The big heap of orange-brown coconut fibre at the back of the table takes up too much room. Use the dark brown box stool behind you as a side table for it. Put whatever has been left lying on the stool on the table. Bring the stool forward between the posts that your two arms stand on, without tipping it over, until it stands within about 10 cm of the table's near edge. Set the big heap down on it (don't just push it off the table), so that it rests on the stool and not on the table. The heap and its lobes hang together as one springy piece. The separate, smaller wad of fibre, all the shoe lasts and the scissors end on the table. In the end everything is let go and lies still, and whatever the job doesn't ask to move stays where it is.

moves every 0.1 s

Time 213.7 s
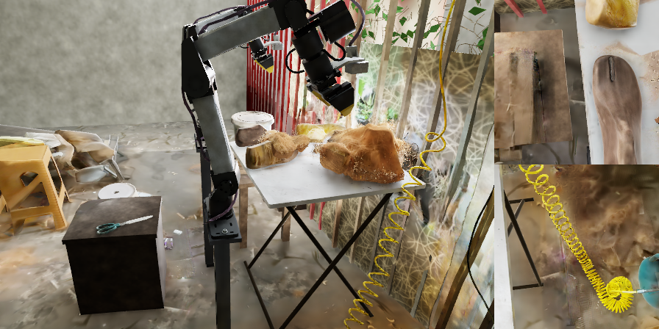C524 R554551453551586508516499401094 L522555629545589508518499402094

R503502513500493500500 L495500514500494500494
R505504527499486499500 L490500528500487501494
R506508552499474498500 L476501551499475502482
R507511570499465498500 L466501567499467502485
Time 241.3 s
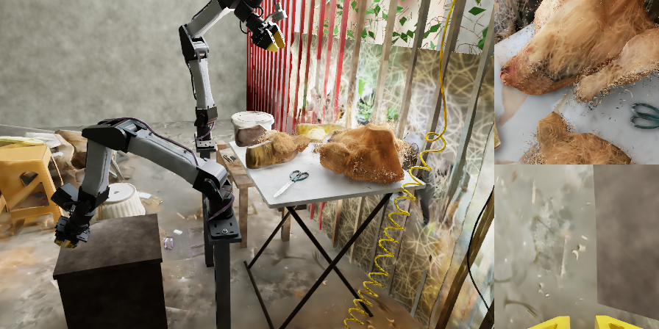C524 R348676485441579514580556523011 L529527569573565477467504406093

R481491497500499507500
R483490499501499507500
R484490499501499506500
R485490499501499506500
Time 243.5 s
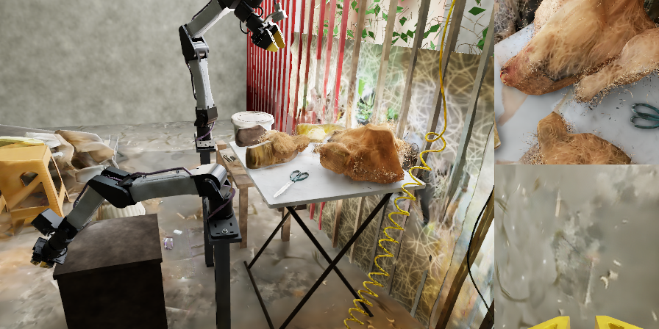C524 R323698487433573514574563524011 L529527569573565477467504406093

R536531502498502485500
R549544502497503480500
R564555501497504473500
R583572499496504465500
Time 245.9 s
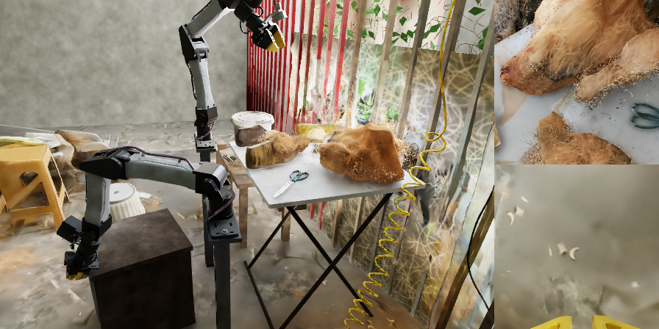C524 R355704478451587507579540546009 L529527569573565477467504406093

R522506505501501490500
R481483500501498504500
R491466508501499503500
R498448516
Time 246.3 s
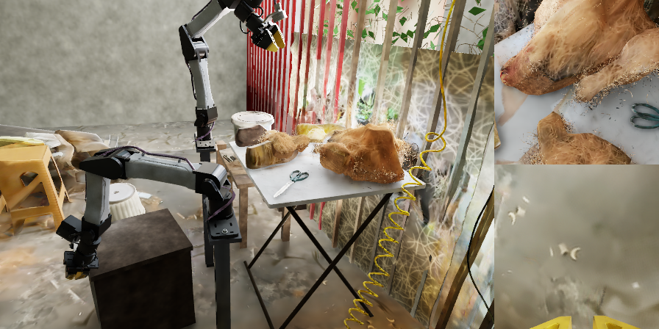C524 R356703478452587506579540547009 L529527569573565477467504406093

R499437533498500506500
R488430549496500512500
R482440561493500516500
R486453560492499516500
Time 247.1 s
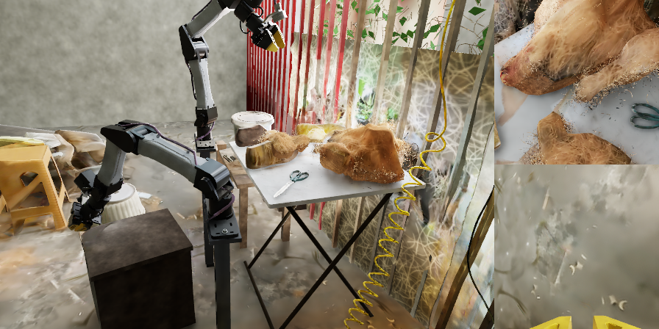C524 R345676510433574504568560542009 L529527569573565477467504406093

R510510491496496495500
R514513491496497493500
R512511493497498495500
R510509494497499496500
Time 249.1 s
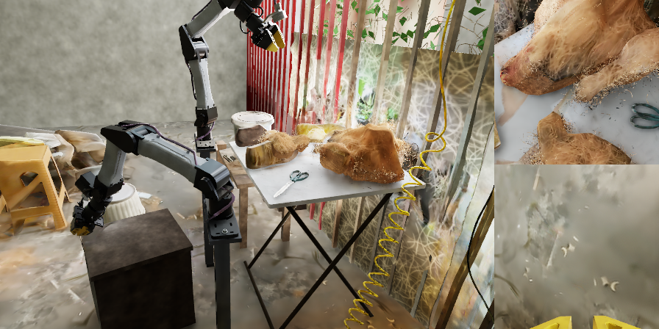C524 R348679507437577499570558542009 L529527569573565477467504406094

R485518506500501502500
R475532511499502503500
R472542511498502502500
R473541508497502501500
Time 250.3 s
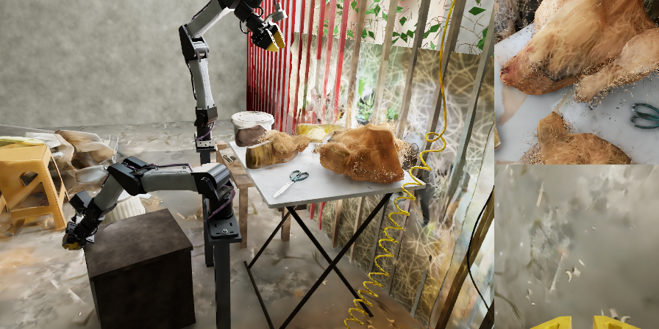C524 R335699512432573499567563540009 L529527569573565477467504406094

R585574500493511466500
R603582501493512460500
R620591501493513454500
R625588505494514453500
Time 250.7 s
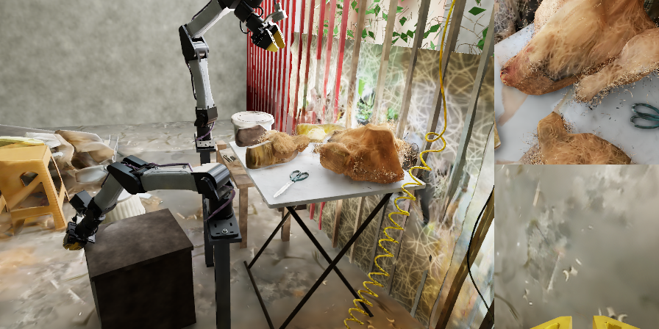C524 R336699512433575499568561540009 L529527569573565477467504406094

R630587509494514452500
R630584512495515453500
R628580515496515454500
R626576516497515456500
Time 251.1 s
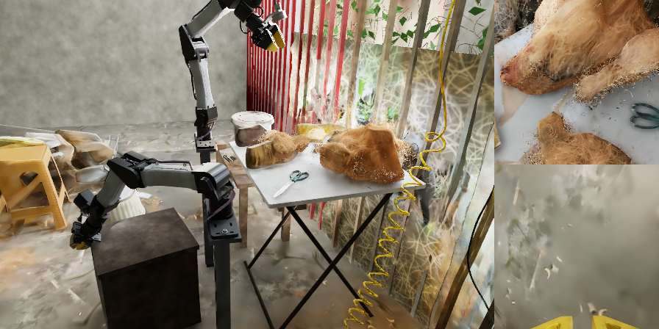C524 R341700514438578501572556541008 L529527569573565477467504406094

R622572516497515457500
R619568515497515458500
R614563515497515460500
R612559514498515461500
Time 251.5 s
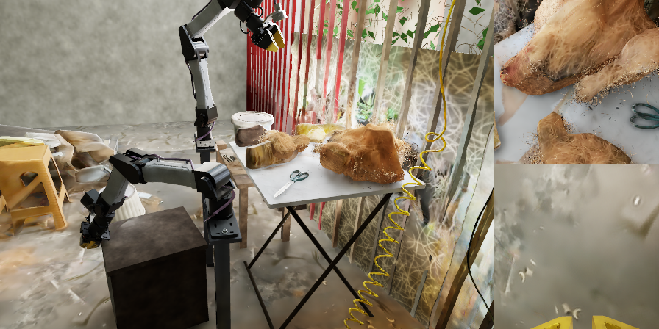C524 R349703519445583506578549540008 L529527569573565477467504406094

R609555514498514462500
R606551514498514464500
R604548514498514465500
R601545514498514466500
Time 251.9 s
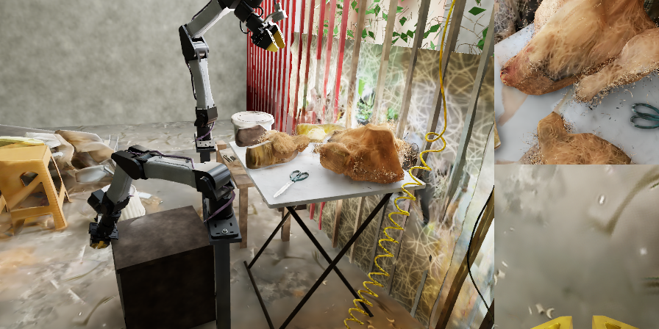C524 R358706522452587510582541540008 L529527569573565477467504406094

R597540515498514467500
R594536515499513468500
R591532514499513469500
R589529514499513470500
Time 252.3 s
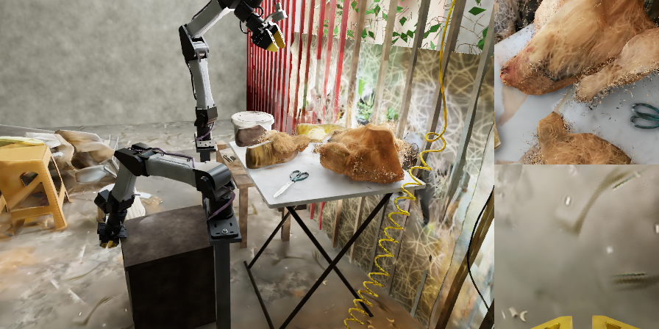C524 R366708526459590513586533538008 L529527569573565477467504406094

R586526515499513471500
R585524516499512472500
R584522516500512472500
R584520516500512472500
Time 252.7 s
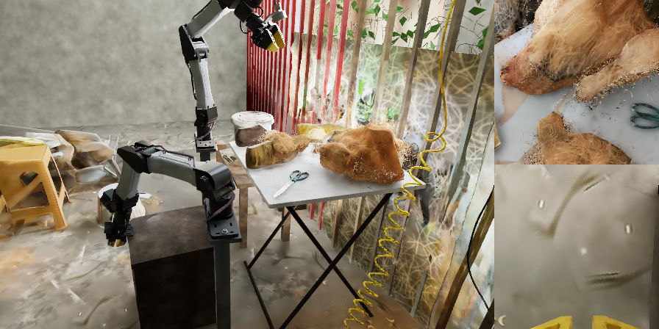C524 R372709529466592516589526537009 L529527569573565477467504406094

R583518516500512473500
R582516516500512473500
R580514516501512474500
R578512516501512474500
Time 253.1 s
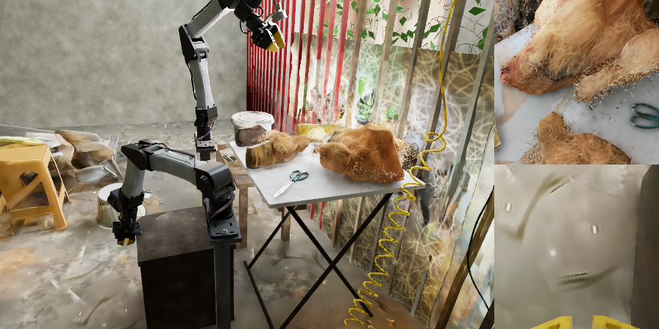C524 R381710533473594520592518535009 L529527569573565477467504406094

R576509516501512475500
R571507515501511477500
R567505513501511478500
R553502512501509481500
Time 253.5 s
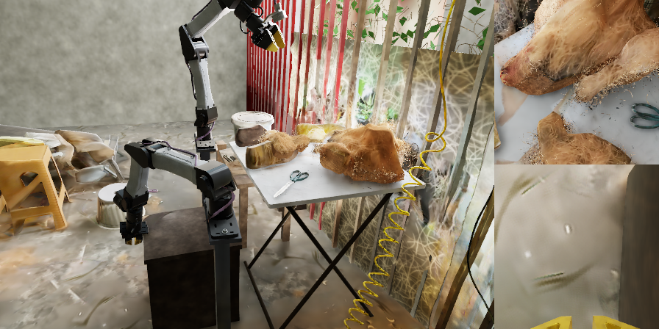C524 R387711535479595521594513532009 L529527569573565477467504406094

R543500511501508484500
R508487513503504494500
R473474515505501505500
R474474515505501504500
R478476515505501504500
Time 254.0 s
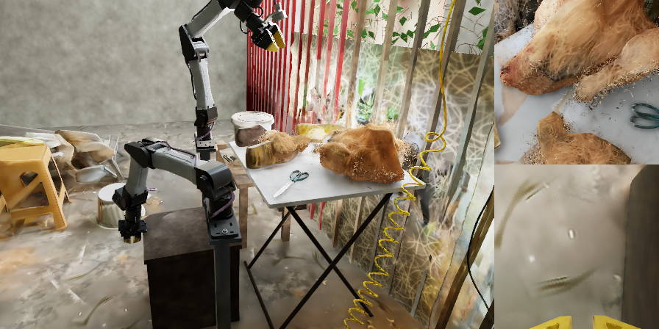C524 R385709537478595523593514533009 L529527569573565477467504406094

R484480512504502503500
R488482509503502502500
R488483509503502502500
R488483509503501502500
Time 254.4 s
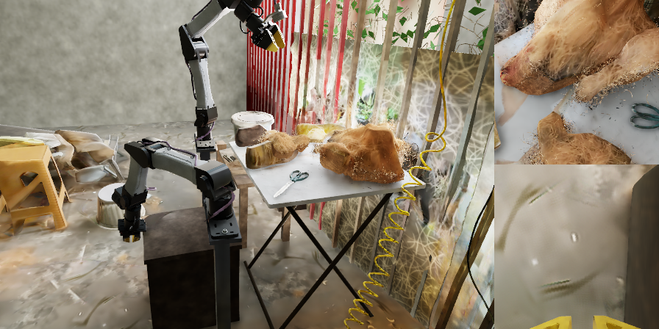C524 R385709537477595523594514532009 L529527569573565477467504406094

R488483509503501501500
R489483509503501501500
R491486508503501502500
R496492505
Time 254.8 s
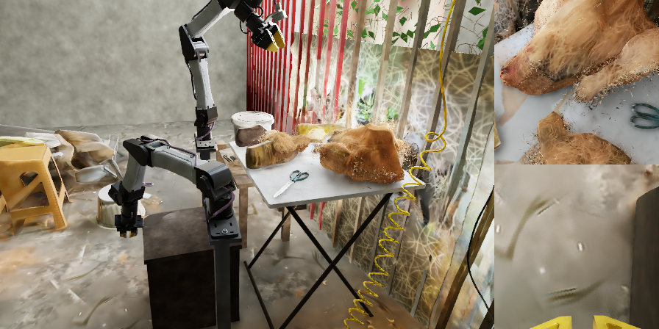C524 R381704540476594526594515532009 L529527569573565477467504406094

hold
R504505498
R505506497
R505506497
R504506497
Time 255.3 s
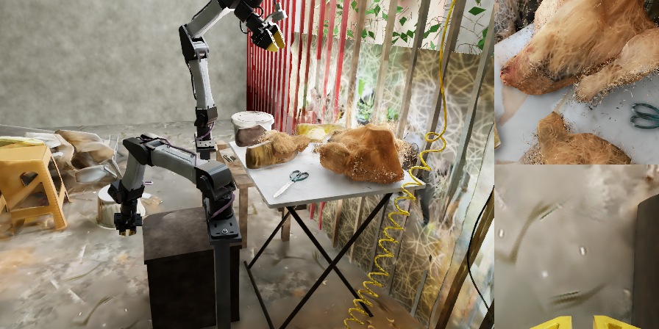C524 R381704540476593527594515532009 L529527569573565477467504406094

R504506498
R503505499
R503505498
R503505498
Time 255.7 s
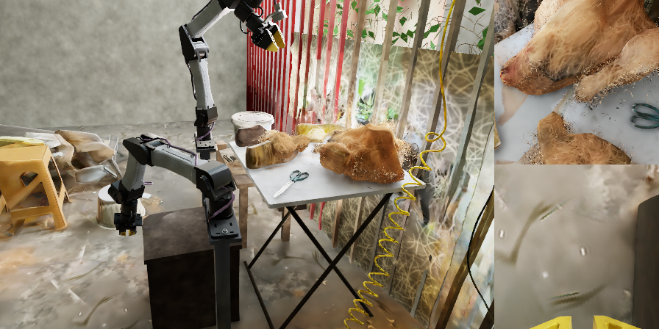C524 R381704540475593527594516532009 L529527569573565477467504406094

R504505498
R503505498
R503490498
R502475497
R503446500500499499500
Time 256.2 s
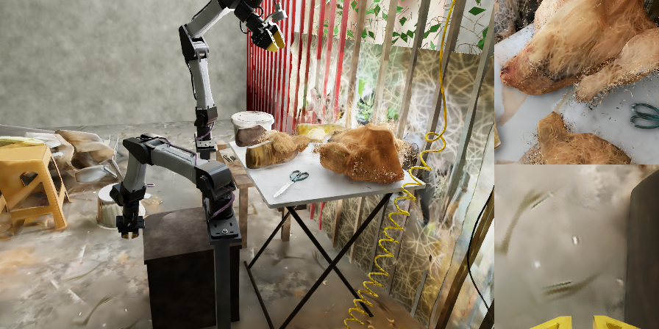C524 R385705537479595524594513531009 L529527569573565477467504406094

R495414510504499501500
R503391528512496502508
R517386538518492501508
R544397541522489496513
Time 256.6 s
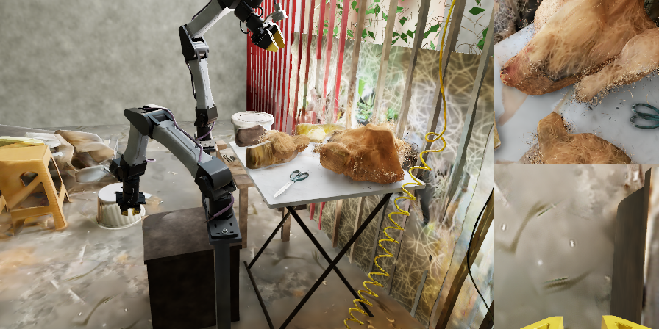C524 R389675541478593531593510536019 L529527569573565477467504406094

R562410542525487492510
R570415538527485488514
R567412535528483487509
R563405532530481487514
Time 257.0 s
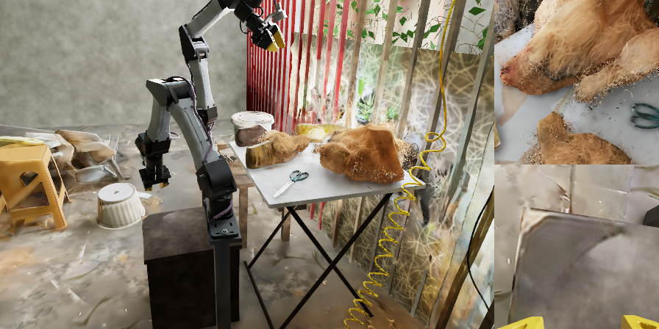C524 R412655548484588544589494544034 L529527569573565477467504406094

R561400530530480486510
R563400524529480484515
R565402519528480482510
R567406510526480479514
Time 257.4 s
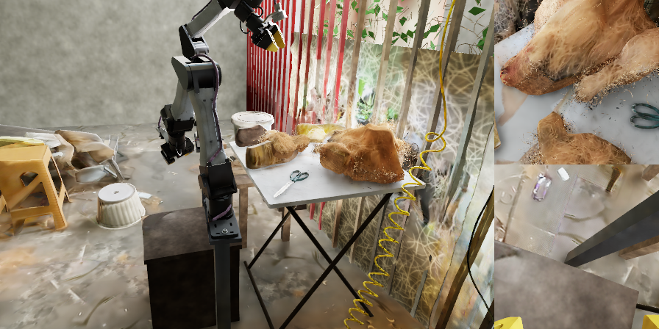C524 R435626555486575564579470553052 L529527569573565477467504406094

R567408503523480477509
R571417498519485475515
R576426494514489474511
R582446493508497474506
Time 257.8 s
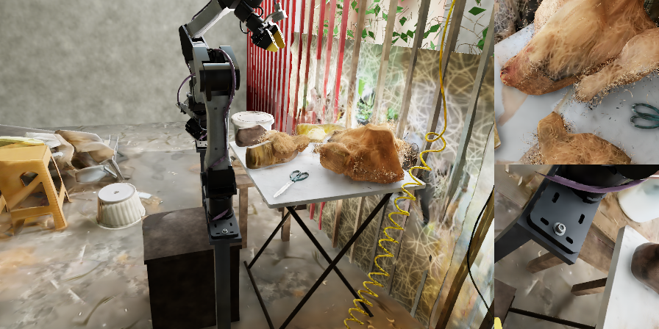C524 R465594557498558581564438546071 L529527569573565477467504406094

R585461493503503476500
R588475494499511478500
R590478496498517481500
R592475492499522483500
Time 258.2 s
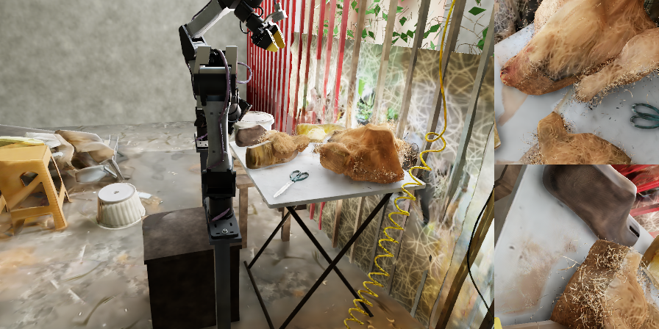C524 R496588554523558578557427538071 L529527569573565477467504406094

R595473487499526484500
R596476477498528484500
R595478470496529485500
R587488468495527486500
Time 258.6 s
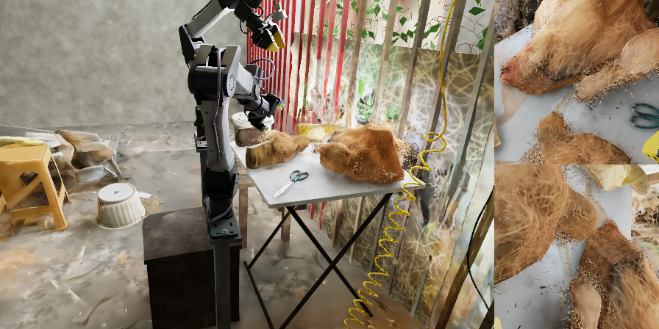C524 R528584546554554564555419522071 L529527569573565477467504406094

R579496468494526488500
R562513480494520491500
R550524492496516493500
R536525503499510494500
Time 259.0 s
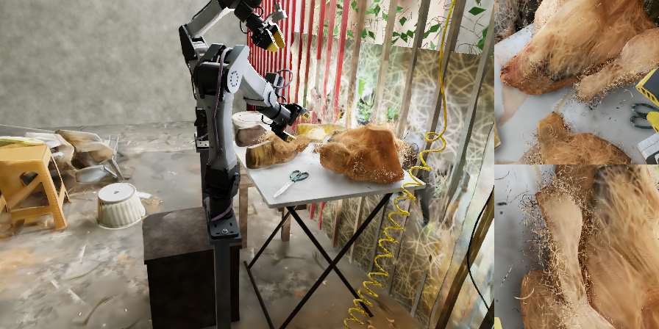C524 R548592538570556544554418518071 L529527569573565477467504406094

R527523507501507495500
R519512506503505495500
R515504506504504495500
R510497505504502496500
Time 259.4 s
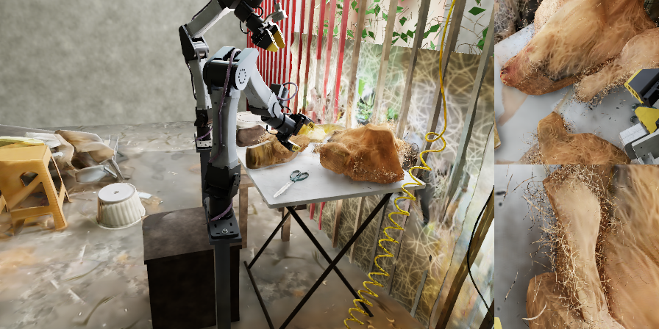C524 R552599539574555539553417517071 L529527569573565477467504406094

R507494504503501497500
R505494503503501498500
R504495502
R503496502
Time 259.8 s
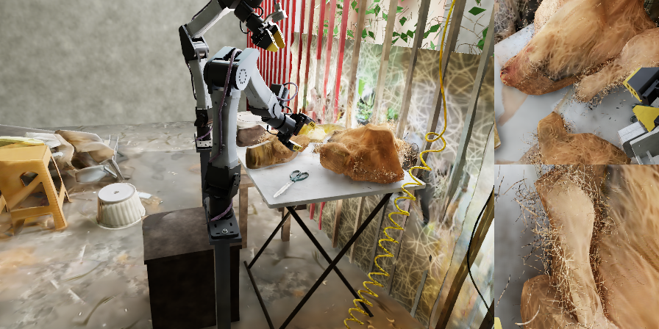C524 R553599539574554540552416515071 L529527569573565477467504406094

R503496502
R503497502
R502498501
hold
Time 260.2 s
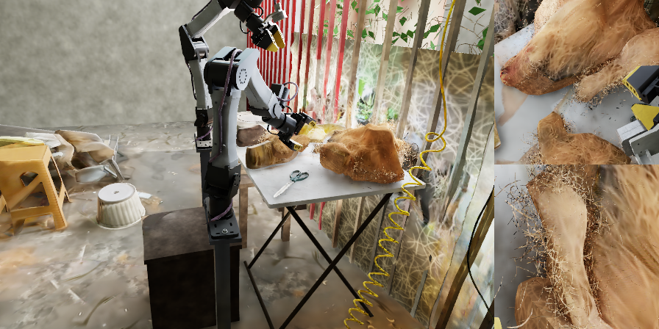C524 R554598539575553540552416514071 L529527569573565477467504406094

hold
hold
R509508505 L504505513500496502500
R518516510500500499500 L508509527501491504500
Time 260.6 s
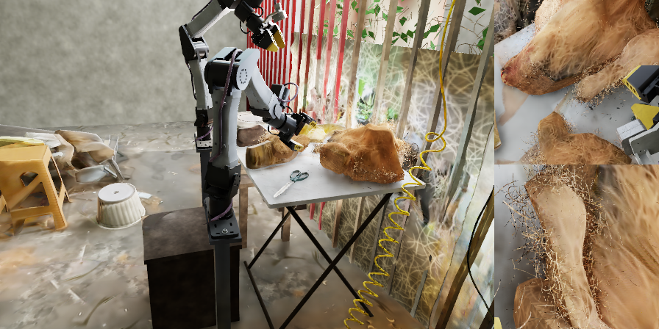C524 R555600539575553539552416514071 L529527571573565479469504405094

R528524516 L511518551501484508500
R532523522501498498500 L510526567502479511500
R531514526504497497500 L504532576501477513500
R529508527505496496500 L497532577500477513500
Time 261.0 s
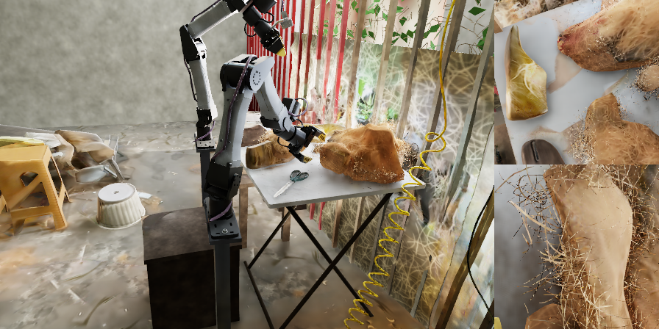C524 R565612542576555535553416516071 L535534594569572500496504400094

R525504526505496497500 L487531576498478513500
R524504524505496498500 L481529574497478512500
R518502520504497498500 L473530571496478512500
R513500515503497499500 L469530567495478512500
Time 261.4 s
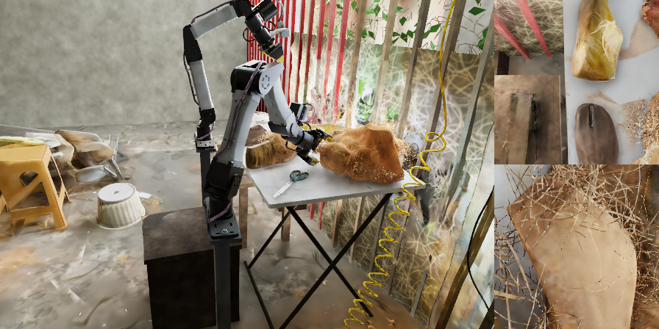C524 R572616547577552537551415515071 L530544622556581518527503404094

R505498512502497499500 L466528557494480511500
R503495510502497499500 L465525549494482510500
R501495508502497499500 L469521535494486508500
R501496508502498500500 L472518526494489506500
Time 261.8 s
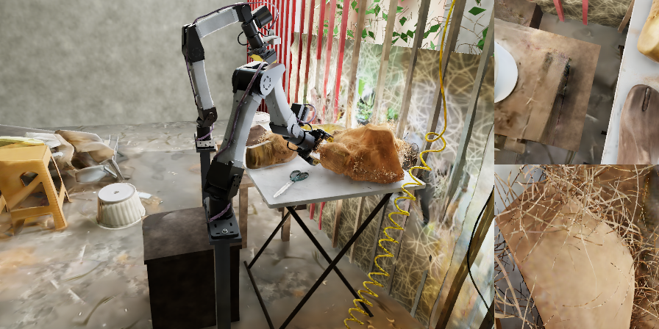C524 R573616548577551537550415514071 L520551641543586526549502413094

R501496507502498500460 L480513514495494504500
R500497507502498500460 L484510507496497503500
R500498505501498500460 L490505500497500502500
R499500504501498501467 L493503497497501501500
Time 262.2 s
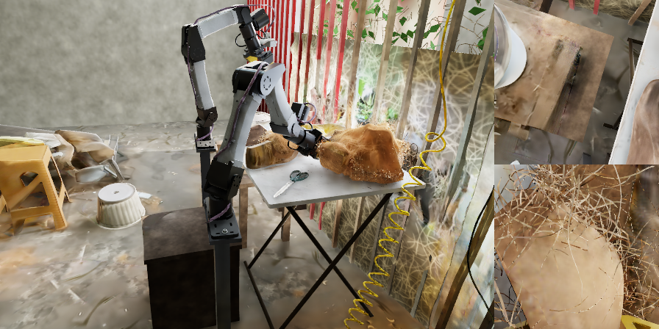C524 R574615549577551539549414514029 L516554645539588527554501416094

R499500502500499501471 L495502495
R499501502501499501471 L495502495
R499501501500499501472 L495502495
L495502496
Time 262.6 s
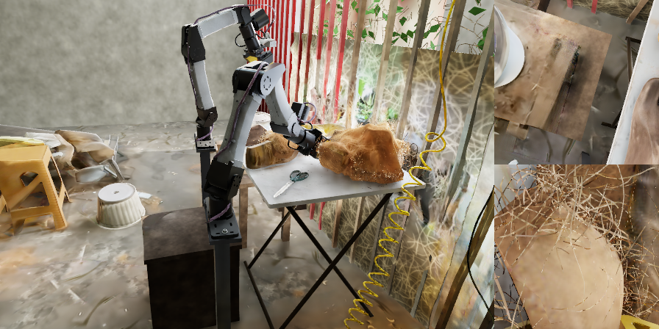C524 R574614549577550539549414514029 L516554645539588526554501416094

R500490501498499506490 L496502496
R501479501495497512490 L497502497
R507466501493496518490 L498501498
R509458498491495521490
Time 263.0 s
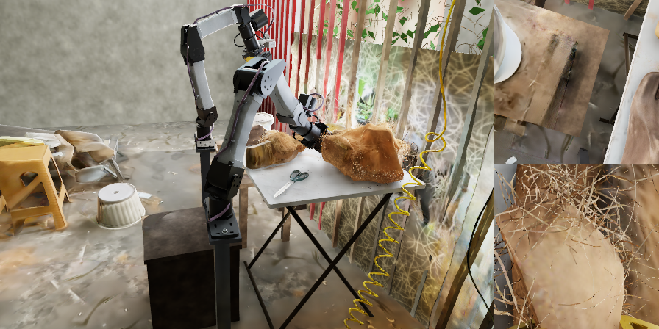C524 R578609552571559540557420517027 L515554644539589524553500415094

R514456495492494517490
R518459492492494511490
R519468489493492504490
R521474490493490499490
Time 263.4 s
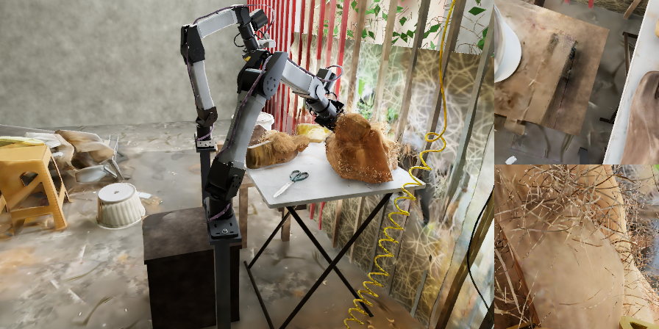C524 R587591553564563543561424521027 L515554644539589524553500415094

R519475493494488494490
R519470496496486490490
R512461499498484488490
R506452501499483487490
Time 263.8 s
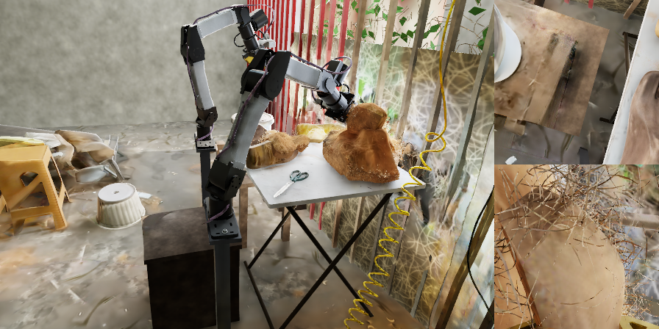C524 R594583552563559550553420528027 L515554644539589524553500415094

R499446503500484489490
R494442503500486490490
R490445502500489493490
R488451500500492495490
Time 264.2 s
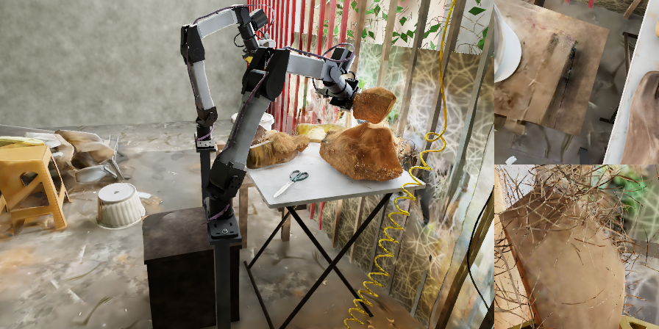C524 R595570554560554559543416533027 L515554644539589524553500415094

R487456499500494496490
R487459498499496497490
R488459497499497497490
R488458497500497497490
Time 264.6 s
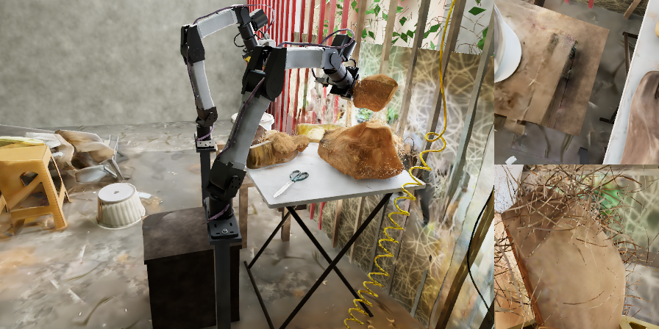C524 R594560555559553561541415534026 L515554644539589524553500415094

R486455497500496497490
R484452496499496496490
R485452496500497495490
R486458497499497496490
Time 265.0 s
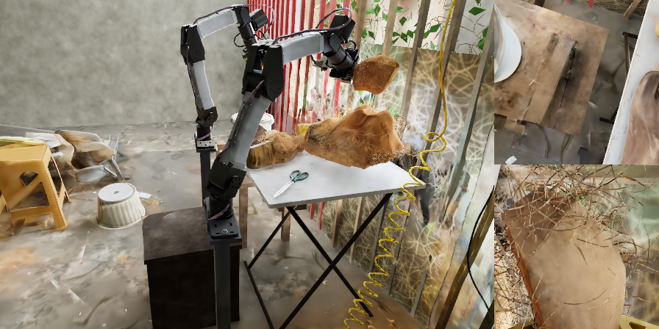C524 R591547554558550564538413533026 L515554644539589524553500415094

R488474498498497497490
R490485499497498498490
R492496499497499499490
R494498500497499499490
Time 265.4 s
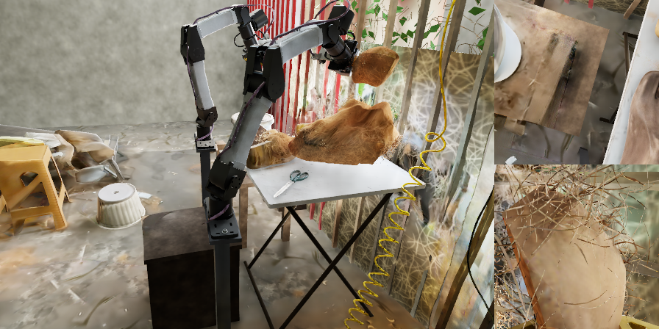C524 R589541553557550565537414534026 L515554644539589524553500415094

R496495500
R497493500
R497491500500499497490
R497491500500499497490
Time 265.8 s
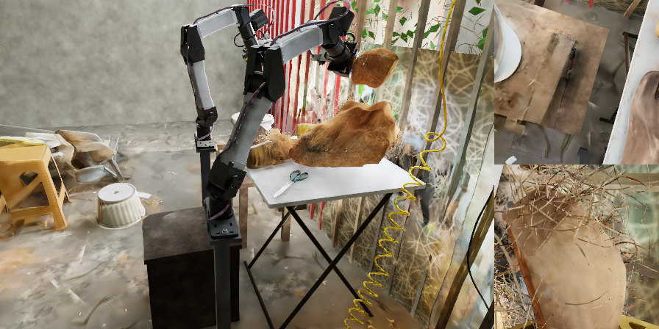C524 R589542553557551564537414536026 L515554644539589524553500415094

R497490500500500497490
R498491500500500497490
R499494499
R501498498
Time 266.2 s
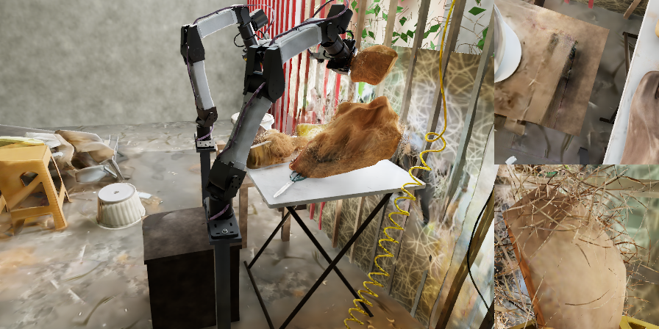C524 R588540554557550565535413536026 L515554644539589524553500415094

R501499497
R501498498
R501499498
R500498498
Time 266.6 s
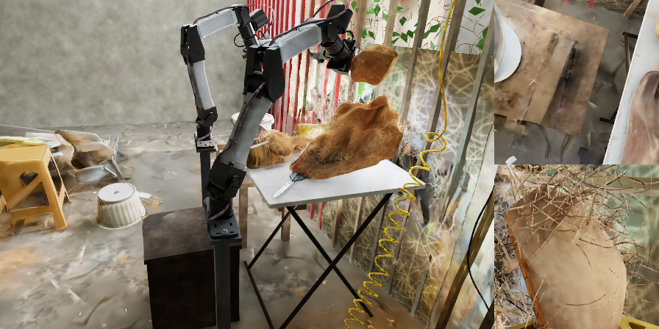C524 R588540554557550565535413536026 L515554644539589524553500415094

hold
hold
hold
R491489492501499499490
R483479484
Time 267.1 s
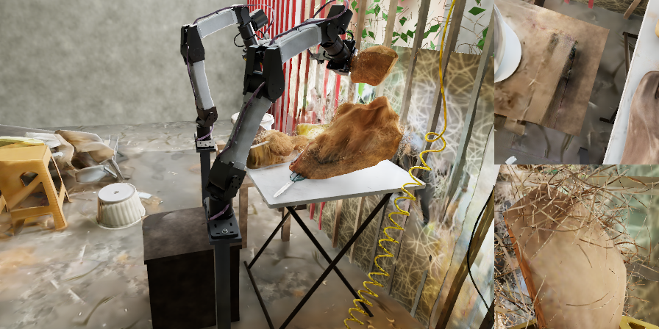C524 R587541553557551564536414537026 L515554644539589524553500415094

R468459471502497498490
R457440460503496497490
R445433456503493497490
R439435456502492498490
